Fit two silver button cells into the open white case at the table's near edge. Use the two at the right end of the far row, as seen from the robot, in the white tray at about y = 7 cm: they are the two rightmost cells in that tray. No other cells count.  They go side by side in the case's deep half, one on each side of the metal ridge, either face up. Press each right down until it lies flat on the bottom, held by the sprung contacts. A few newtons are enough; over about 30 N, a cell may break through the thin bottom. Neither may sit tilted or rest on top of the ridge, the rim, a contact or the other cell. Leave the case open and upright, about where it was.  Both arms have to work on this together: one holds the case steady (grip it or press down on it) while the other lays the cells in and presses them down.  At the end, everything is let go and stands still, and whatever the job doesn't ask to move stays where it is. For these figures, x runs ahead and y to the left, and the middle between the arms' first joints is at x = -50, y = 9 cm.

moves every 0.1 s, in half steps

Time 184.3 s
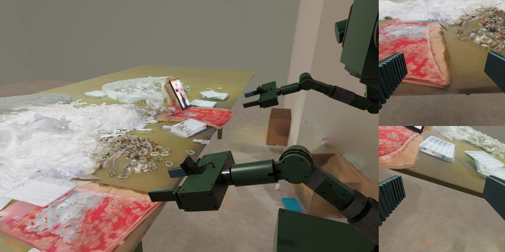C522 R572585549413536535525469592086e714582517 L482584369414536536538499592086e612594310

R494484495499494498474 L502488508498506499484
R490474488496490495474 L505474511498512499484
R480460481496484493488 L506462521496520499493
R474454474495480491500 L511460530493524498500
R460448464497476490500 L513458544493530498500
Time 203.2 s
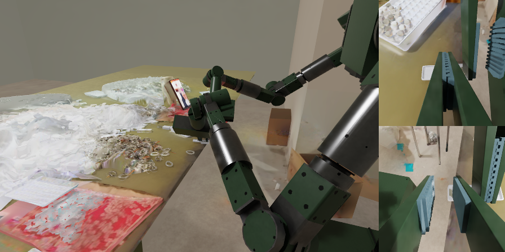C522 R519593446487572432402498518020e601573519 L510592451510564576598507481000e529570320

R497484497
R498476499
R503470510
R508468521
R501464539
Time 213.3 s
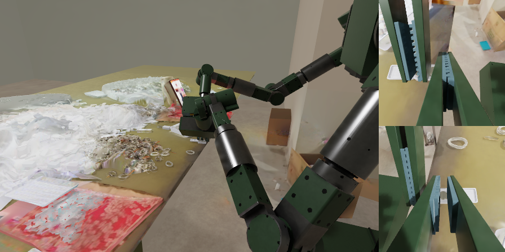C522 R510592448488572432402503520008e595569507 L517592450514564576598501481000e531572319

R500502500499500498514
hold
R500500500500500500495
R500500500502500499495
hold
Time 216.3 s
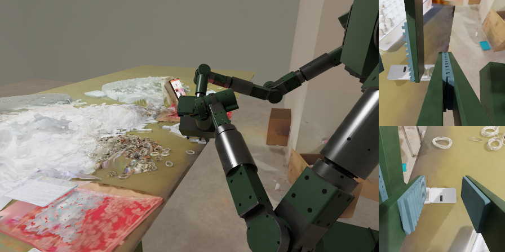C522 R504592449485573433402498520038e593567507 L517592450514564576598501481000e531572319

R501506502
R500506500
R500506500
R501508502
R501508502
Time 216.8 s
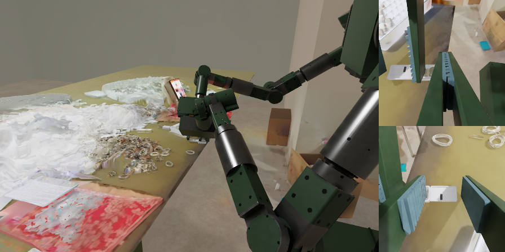C522 R504593449485572433402498520038e593567507 L517592450514564576598501481000e531572319

R500506500
R500504500
hold
hold
hold
R500500500
hold
R501500502
R501498502
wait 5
R501498498
R503496495
R503484495
R501474498
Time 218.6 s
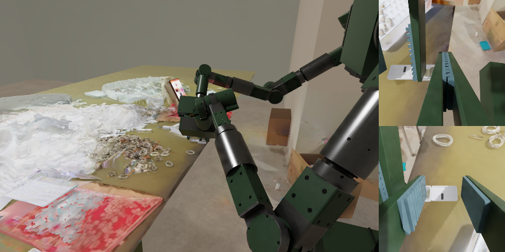C522 R504593449484573434402497520039e594567507 L517592450514564576598501481000e531572319

R502468506494500500500 L499490496
R502466512490500501500 L498480492
R506466527488500502500 L494472481
R512466540485500500500 L490464474501502498500
R514474540487500500517 L485464471
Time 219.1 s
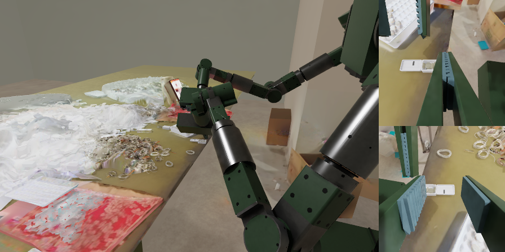C522 R506584454485567428402499520039e594567511 L516588446515564575598500480000e529569316

R512482534490500501517 L481464472
R507490517494500502505 L482470480500500500540
R502498506 L486476488500500500540
L494488493500500500540
L498496499500500500535
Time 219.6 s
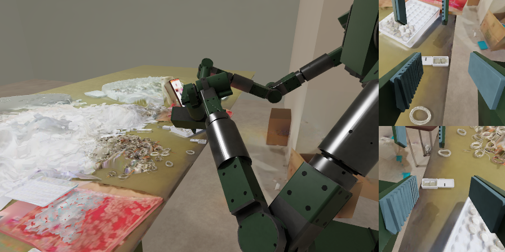C522 R508582459484564425402499520056e595568513 L512581441515564575598500480050e525565313

L500498500500500500519
hold
hold
hold
hold
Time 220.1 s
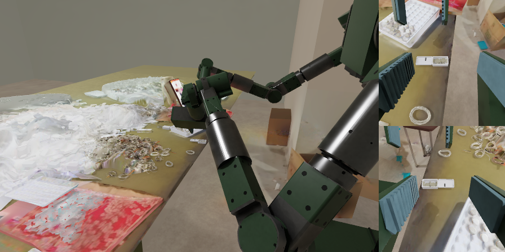C522 R508581459484564425402499520056e595568513 L512581441515564575598500480069e525565313

hold
hold
hold
hold
hold
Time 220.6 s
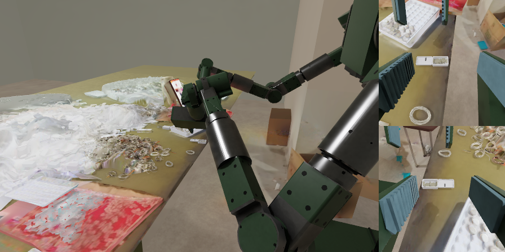C522 R508581459484564425402499520056e595568513 L512581441515564575598500480069e525565313

hold
hold
hold
hold
hold
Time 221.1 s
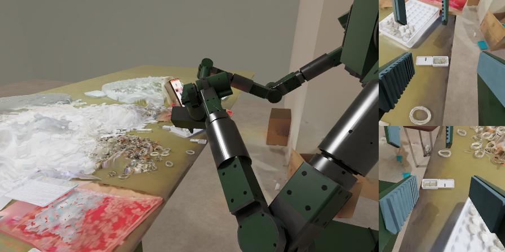C522 R508581459484564425402499520056e595568513 L512581441515564575598500480069e525565313

done
